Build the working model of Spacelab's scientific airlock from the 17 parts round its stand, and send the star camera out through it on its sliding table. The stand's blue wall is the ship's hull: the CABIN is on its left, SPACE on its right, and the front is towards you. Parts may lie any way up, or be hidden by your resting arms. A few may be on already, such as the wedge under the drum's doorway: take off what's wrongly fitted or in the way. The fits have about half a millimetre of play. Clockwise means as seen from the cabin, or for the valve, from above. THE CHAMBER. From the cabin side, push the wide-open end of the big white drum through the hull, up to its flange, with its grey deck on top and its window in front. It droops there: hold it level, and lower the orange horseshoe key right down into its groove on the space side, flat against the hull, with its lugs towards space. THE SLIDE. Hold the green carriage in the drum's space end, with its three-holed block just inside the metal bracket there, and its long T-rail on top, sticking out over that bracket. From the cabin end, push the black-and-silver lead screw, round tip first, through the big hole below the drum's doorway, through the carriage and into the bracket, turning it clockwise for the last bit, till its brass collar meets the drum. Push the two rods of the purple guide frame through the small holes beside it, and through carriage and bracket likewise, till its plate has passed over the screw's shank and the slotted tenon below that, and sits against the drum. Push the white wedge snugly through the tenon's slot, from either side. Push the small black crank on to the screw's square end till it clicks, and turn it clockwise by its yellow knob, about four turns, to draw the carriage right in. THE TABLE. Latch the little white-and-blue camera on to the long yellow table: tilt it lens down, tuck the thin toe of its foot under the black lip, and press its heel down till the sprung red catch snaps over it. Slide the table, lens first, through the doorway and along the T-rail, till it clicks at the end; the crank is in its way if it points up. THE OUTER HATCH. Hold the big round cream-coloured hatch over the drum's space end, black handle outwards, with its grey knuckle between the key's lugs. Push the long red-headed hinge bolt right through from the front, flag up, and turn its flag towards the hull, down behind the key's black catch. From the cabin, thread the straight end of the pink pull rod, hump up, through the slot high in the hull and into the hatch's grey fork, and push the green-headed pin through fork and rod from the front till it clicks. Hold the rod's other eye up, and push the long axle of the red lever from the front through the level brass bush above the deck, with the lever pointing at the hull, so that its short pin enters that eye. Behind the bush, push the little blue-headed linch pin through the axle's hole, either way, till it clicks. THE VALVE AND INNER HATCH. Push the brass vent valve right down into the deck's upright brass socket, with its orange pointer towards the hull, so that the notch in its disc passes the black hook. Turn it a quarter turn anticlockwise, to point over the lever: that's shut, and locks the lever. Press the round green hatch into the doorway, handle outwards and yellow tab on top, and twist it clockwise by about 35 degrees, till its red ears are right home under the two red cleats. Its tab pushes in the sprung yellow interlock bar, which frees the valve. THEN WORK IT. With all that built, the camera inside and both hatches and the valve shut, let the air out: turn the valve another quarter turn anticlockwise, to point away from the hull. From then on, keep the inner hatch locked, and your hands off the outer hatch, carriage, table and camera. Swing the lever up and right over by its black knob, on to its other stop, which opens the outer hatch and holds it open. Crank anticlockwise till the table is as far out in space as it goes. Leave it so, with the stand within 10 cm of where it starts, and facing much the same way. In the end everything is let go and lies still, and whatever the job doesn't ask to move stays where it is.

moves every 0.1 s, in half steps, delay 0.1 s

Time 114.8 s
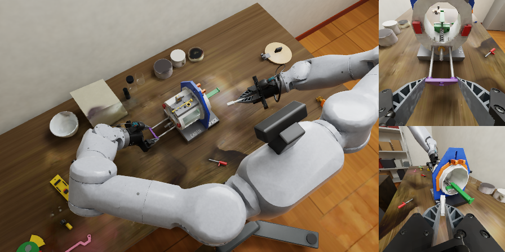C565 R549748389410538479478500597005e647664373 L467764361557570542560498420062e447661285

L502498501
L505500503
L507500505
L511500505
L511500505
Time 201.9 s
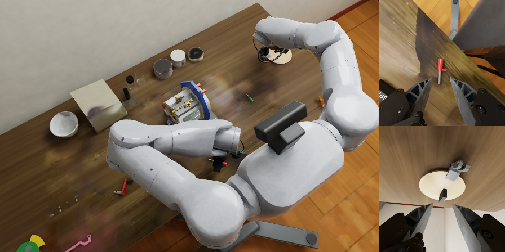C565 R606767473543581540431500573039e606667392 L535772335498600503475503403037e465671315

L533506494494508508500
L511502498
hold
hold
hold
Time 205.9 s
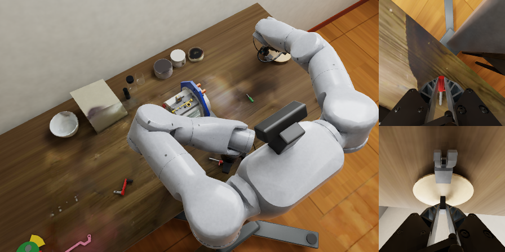C565 R609773476545581537435502576010e600675391 L538779335496600500472499404011e477670325

hold
R489492485497500505491 L500486510500504500490
R475484469492500509491 L502472521501508498490
R449464441485500521491 L507442551501518498490
R426452417478502531491 L510418570499528497490
R409446406473504540491 L507394592501540498490
R404446407472504541491 L502384596503548499490
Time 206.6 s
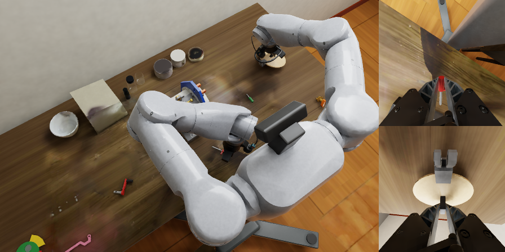C565 R594765458528593522436502577010e611663392 L540763345499600497451496413011e480656328

R394454410469502545491 L489382601505550506490
R387462413468502546491 L478384596506550512490e534398497
R384470415467504548491 L466400588508536513490
R384476415466504547491 L453418582507522515490
R385480414464502546491 L457450563505510511490
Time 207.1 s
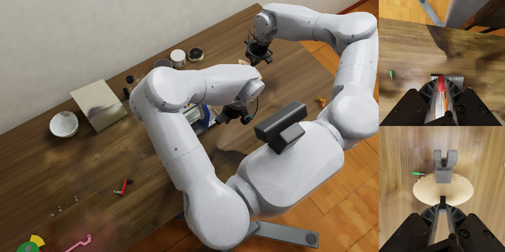C565 R565756435487599492439498579010e620659390 L533737367490599501422492438011e485635328

R384484411464502546491 L465470551504504505490
R386488407464502546491 L478488529
R389488404464502546491 L485496519
R400490409468500539491 L493500507
R410494419476500532491 L497500505
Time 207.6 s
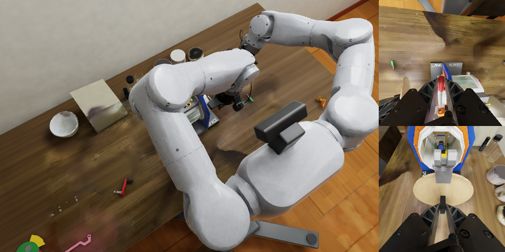C565 R536751413449578464441499581010e619664390 L528734374487599503421492439011e486632328

R431498438485500519491
R450500453492498509491
R466498472
R478500480
R488500489
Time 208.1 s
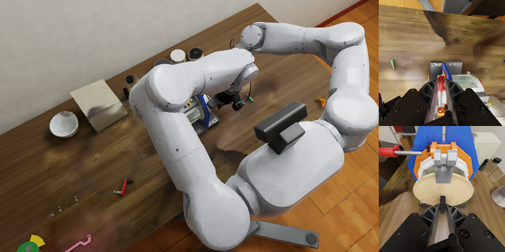C565 R525750403443571459441500581010e617667390 L528734374488599503421492439011e486632328

R493500495
R495500497
R495500497
R495500497
R495500497
hold
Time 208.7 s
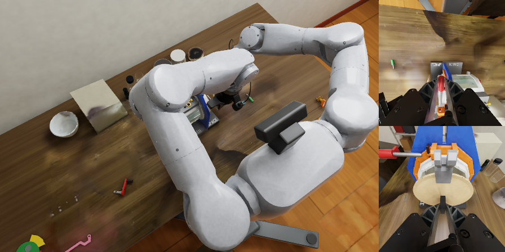C565 R524750403443571458441500581010e616667390 L528734374488599503421492439011e486632328

hold
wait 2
R498500499 L498500503
R495500497 L494500505
R493500495 L493498507
R492500494 L494498508
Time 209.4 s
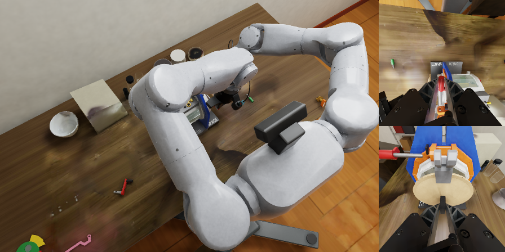C565 R523750402442570459441500581010e616668390 L527734375488599502421492439011e486632328

R493500493 L494500508
R495500494 L494500508
R495500494 L497500505
R493500495
R493500493
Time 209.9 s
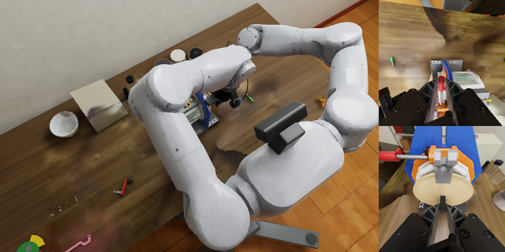C565 R522750401442570458441500581010e615668391 L526733377488599503421492439011e485633328

R491500492
R493500493
R493500495
R493500495
R495500497
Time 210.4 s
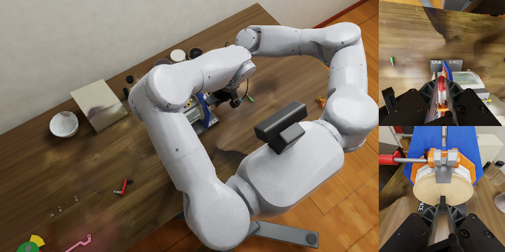C565 R520750400442570458441500581010e615668391 L526733377488599503421492439011e485633328

R496500495
hold
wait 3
R502500501 L502500501501500498490
R502498501 L502500501498500496490
L501500503
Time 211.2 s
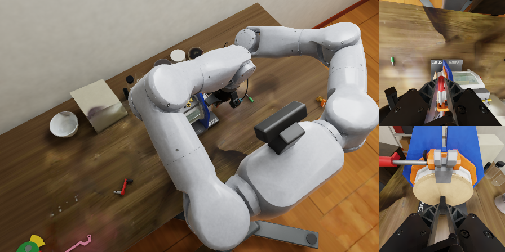C565 R519750399442570458441500581010e614668391 L526734377488599502421492440011e485633328

L499500504
L501500503
L499500502
L498500503
L497500505
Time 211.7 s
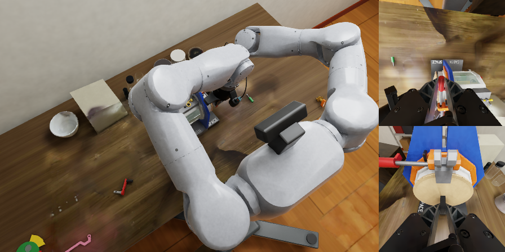C565 R519750399443570458441500581010e614668391 L526734378489599502421492439011e485633328

L494500508
L492500512
L490500510
L493500507
L493500507
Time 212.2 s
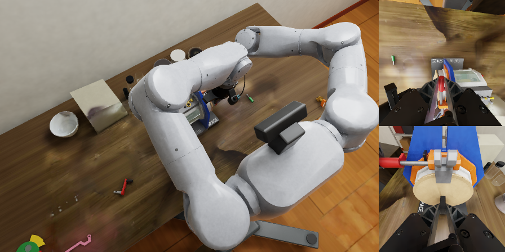C565 R519750399443570458441500581010e615668391 L525733379490599502421493439011e485634328

L492500509
L492500509
L490500510
L492500509
L492500509
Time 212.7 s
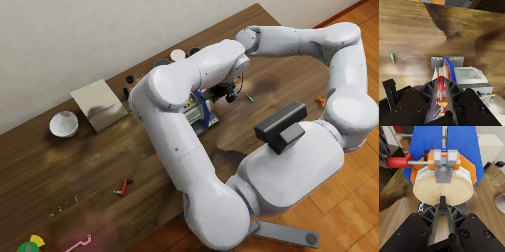C565 R520750399443570458441500581010e615668391 L523733382490599502421493439011e485634328

L492500509
L492500509
L492500509
L492500509
L493500507
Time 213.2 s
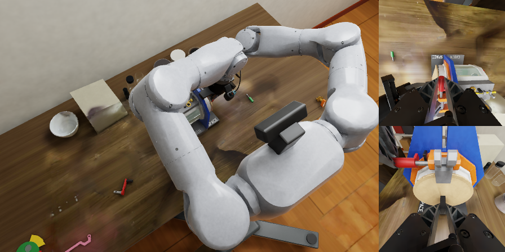C565 R520750399443570458441500581010e615668391 L522733384490599502421493439011e485635328

L494500505
L495500504
L496500502
hold
hold
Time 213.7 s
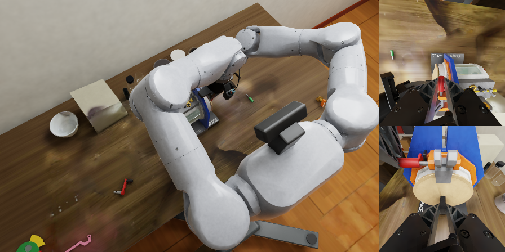C565 R520750399443570458441500581010e615668391 L521733384490599502421493439011e485635328

hold
L496502502502502501490
L495502504
L496502502501500503490
L496502502
L496502502
hold
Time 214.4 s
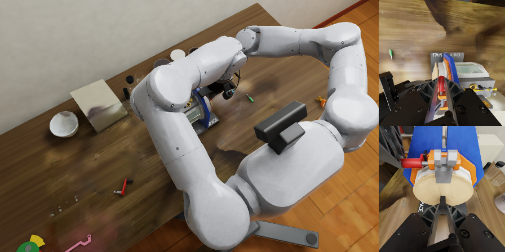C565 R519750399443570458441500581010e615668391 L521734385488599502421492440011e486635329

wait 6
R500500500500502500514 L497500501502500501514
R500500500500500500511 L497500501502500501509
R500500500500500500508 L500500500500500500506
L506500499
L506500499
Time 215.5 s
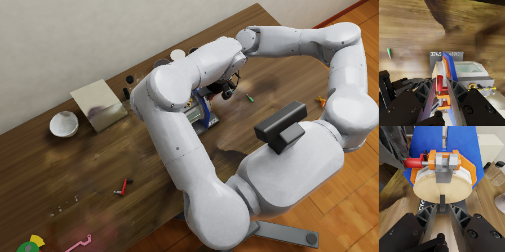C565 R520750399442570458441500581020e615668391 L520734385487599503421491439020e486635328

L504500501
L503500499
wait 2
R503498502 L503492499
R507494505 L503484499
R515484510 L502472497
R520476516 L501462496502496501500
R522468520 L488466472507470505514
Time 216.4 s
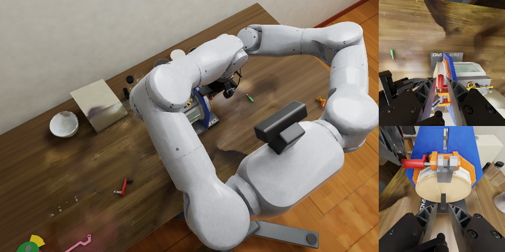C565 R522748400443571458441500581020e617667390 L521729384488599502421492439020e484632327

R522464520500504500500 L476476447509448508514
R518460517492520504506 L462490425512432511508
R514456512487534508506 L452498414515420513500
R515464496476554510500 L440506410516418511500
R512468479467568513500 L435512414519418511500
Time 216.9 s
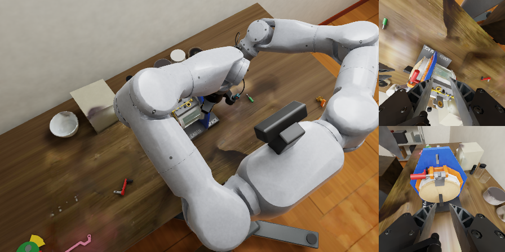C565 R524737404429563468463506593025e628664386 L512727366477597504477498403033e478626319

R522486457459572513500 L427520416520418509500
R525492447458574515500 L425528415522418508500e514426459
R524494441457574514500 L405528420525416513500e523420460
R520490439455574515500 L384532415532402517500e511436459
R511488442457574517500 L362540398535384519500e499452456
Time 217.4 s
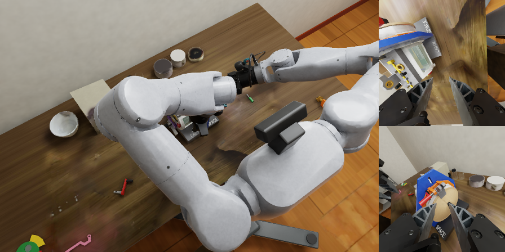C565 R526732393411544506526541588025e646664375 L500733352473596504534514407033e473620311

R501490445458574519500 L345544384539370522500e495460455
R489494449464566521500 L331546372539358524500e483474454
R483502447468558522500 L324544360538352526500e466490450
R480506455479538517500 L332540356536356525500e449508443
R481510460485522511500 L363538360531376519500e438522435
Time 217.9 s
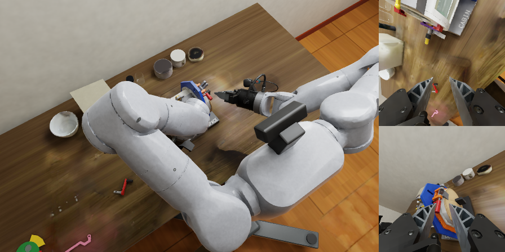C565 R525730385419535546556568547025e644669375 L472743331461592502590539479033e468617302

R489506480494510505500 L414536388526406508500
R493504485 L435536407528416505500
L436536405528416505500
L437538401525416505500
L434538401525416505500
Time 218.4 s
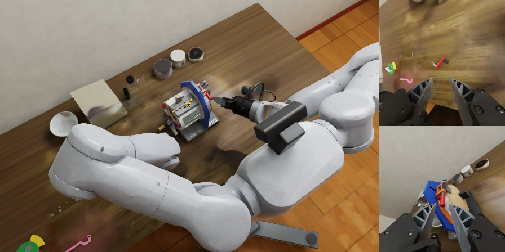C565 R524731383420535549557571542025e640673377 L452752306456590493570539560033e455625282

L429540403527414506500
Re507508493 L424542402528414509500
Re508508491 L421544402526414511500
L415548401526414511500
L410550402525414513500e509572373
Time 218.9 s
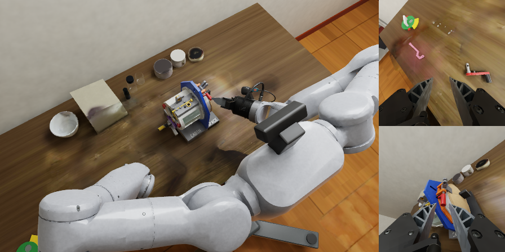C565 R524731382420535548556571542025e641674376 L432763282459589482503521598033e450638255

R501498503 L407552402524416514500e519582380
L408554408525418517500
L428542431519438515500
L449530450513458509500
L476514479507480505500
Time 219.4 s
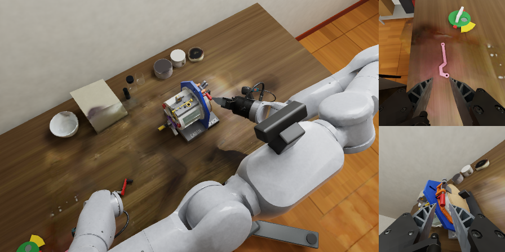C565 R524731383420535549556571542025e641674376 L412774262462588473444501583033e453653235

L490504493e506514487
hold
hold
hold
hold
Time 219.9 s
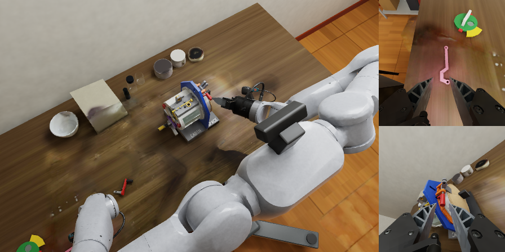C565 R524731383420535549556571542025e641674376 L411774261462588472442500581033e454655232

hold
R496500502500500500494
R493502503500500500494
R489504505
R484506506
R482506509499502502500
R480504508
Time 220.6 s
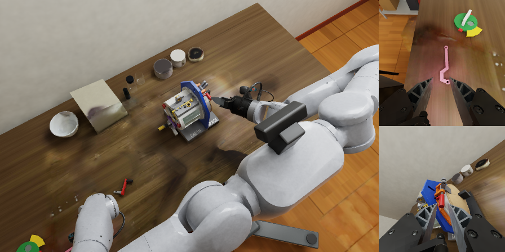C565 R522732384420535549557571542020e639676377 L411774261462588472442500581033e454655232

R484502506
R488500504
R493498503500500500480e503508495
R496498502500500500480e505506493
R501502498498500499489
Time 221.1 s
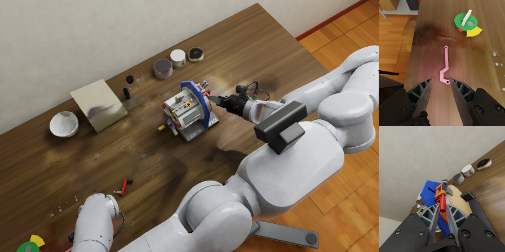C565 R520732385420535550557571541011e637677378 L411774261462588472442500581033e454655232

R499500497500500500489
R498500499499500502489
hold
hold
hold
